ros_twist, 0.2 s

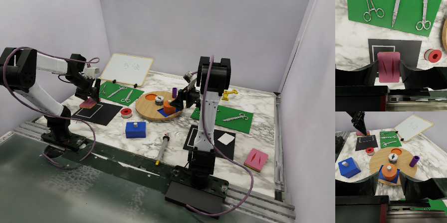R 349 -91 104, 23 96 -14, 97 -23 -1, 66. L 251 336 66, 57 -1 -82, 8 -99 7, 66. Camera -473 -370 673, 75 29 -59, 37 -93 0

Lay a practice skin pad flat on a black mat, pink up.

right_twist: {linear: {x: 0.000, y: 0.000, z: 0.000}, angular: {x: 0.00, y: 0.00, z: 0.00}}
right_gripper: {position: 0.066}
left_twist: {linear: {x: -0.026, y: 0.025, z: -0.048}, angular: {x: 0.05, y: -0.05, z: -0.01}}
left_gripper: {position: 0.025}
